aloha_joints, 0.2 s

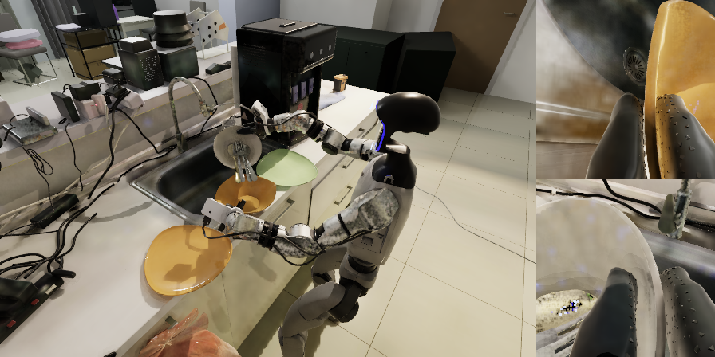R joints -73 -32 19 37 39 47 4, 514 -133 185, 94 24 -25, 25 -97 3, 8. L joints -47 26 16 36 -49 68 -20, 426 128 50, 66 -63 -40, -18 -66 73, 7. Camera 20 682 683, 34 -72 -61, -91 -42 0
[-0.815, 0.451, 0.282, 0.629, -0.850, 1.194, -0.347, 0.10, -1.277, -0.564, 0.324, 0.647, 0.681, 0.812, 0.071, 0.10]

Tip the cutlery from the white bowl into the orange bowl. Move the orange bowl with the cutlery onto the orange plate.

[-0.815, 0.451, 0.282, 0.629, -0.850, 1.194, -0.347, 0.00, -1.202, -0.571, 0.379, 0.390, 0.639, 0.827, -0.037, 0.00]
